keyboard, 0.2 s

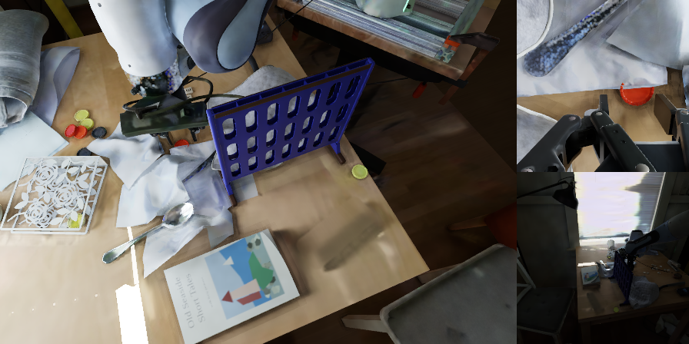R -171 520 361, 1 100 -1, -98 1 -17, 49. Camera 535, 0 88 47, 100 0 0

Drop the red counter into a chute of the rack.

> f1
